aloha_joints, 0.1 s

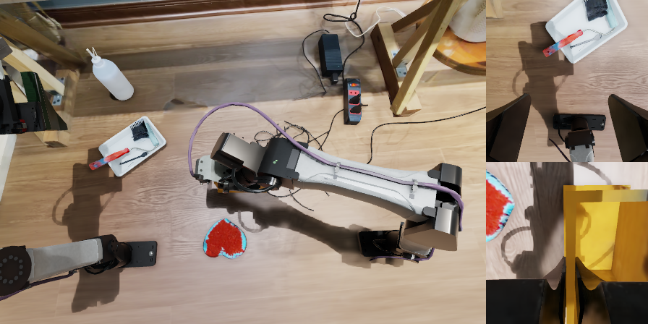R joints 67 120 104 -50 -8 -18, 175 41 104, 3 44 -90, 100 -6 1, 8. L joints 12 86 111 -88 4 9, 274 449 303, 46 2 -89, 3 -100 0, 87. Camera 44 31 708, 31 0 -95, -4 -100 -2
[0.208, 1.504, 1.932, -1.533, 0.078, 0.155, 1.00, 1.166, 2.089, 1.821, -0.874, -0.146, -0.322, 0.09]

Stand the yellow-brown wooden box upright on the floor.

[0.208, 1.504, 1.932, -1.533, 0.078, 0.155, 1.00, 1.159, 2.090, 1.799, -0.819, -0.171, -0.308, 0.00]
